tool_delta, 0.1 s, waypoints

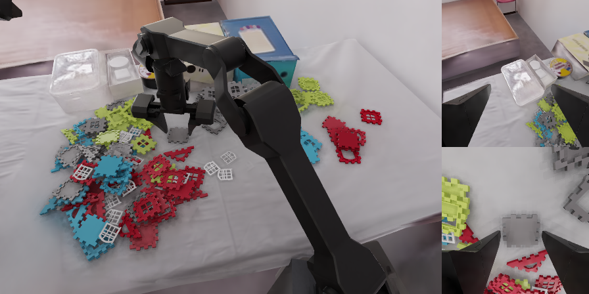R -104 481 448, -1 100 0, 99 1 -12, 57. L -431 223 518, 9 65 75, 99 1 -13, 86. Camera 501, 1 77 63, 100 -1 0

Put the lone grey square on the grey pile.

R500500510500500500502 L501500500500500500500
